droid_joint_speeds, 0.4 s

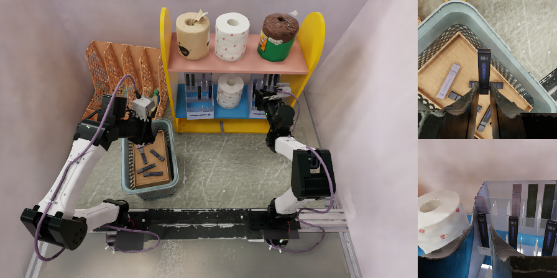R joints 2 90 43 58 -11 10, 469 -248 252, 96 23 19, 26 -96 -14, 19. L joints -16 65 71 -54 22 6, 248 172 244, 49 -53 -70, -56 -80 21, 13. Camera -178 -8 951, 51 -3 -86, -1 -100 3

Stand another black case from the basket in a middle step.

[-0.03, -0.44, -0.32, -0.08, -0.24, 0.23, 0.79, -0.05, -0.10, -0.24, 0.42, 0.31, -0.20, 1.00]
